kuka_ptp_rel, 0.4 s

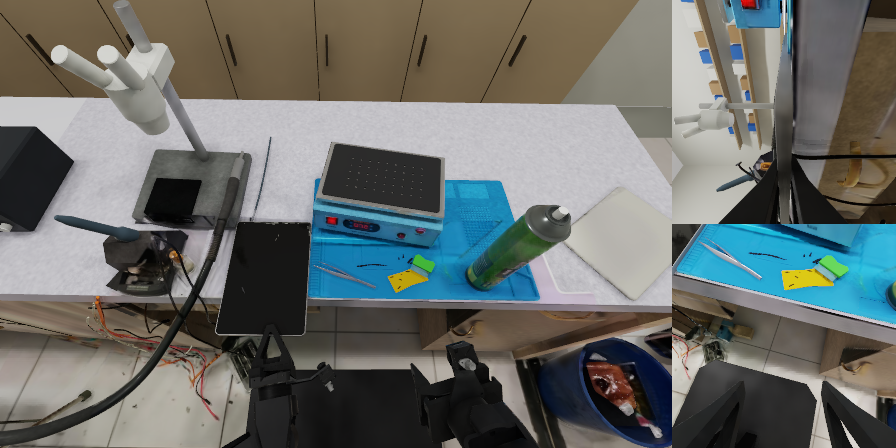R joints 37 27 40 -122 -1 -33 32, 261 -131 69, 68 17 -71, 25 -97 1, 60. L joints -13 -21 -57 71 -91 43 -70, 326 143 5, 99 17 0, 0 1 -100, 8. Torso joints 20. Base. Camera 218 24 587, 50 0 -86, 0 -100 0

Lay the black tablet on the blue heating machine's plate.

R: GRIP(60.3)
L: PTP_REL {A1 -10.57, A2 -4.04, A3 4.03, A4 15.61, A5 -4.22, A6 -10.08, A7 0.56}
L: GRIP(0.0)
